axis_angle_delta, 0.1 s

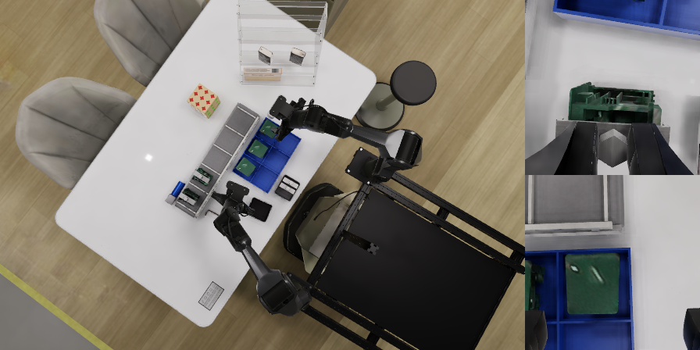R 409 -211 177, 45 4 -89, 3 -100 -3, 69. L 398 109 92, 16 -28 -95, -98 -16 -12, 13. Camera 326 31 1187, 3 -4 -100, -83 -56 0

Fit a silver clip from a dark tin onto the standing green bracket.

right position: 1.0 -1.0 -0.5; rotation: -0.84 -0.49 0.23 4.1; gripper: 7.0
left position: 0.0 -0.1 -0.2; rotation: -0.22 0.97 -0.12 4.5; gripper: 0.0
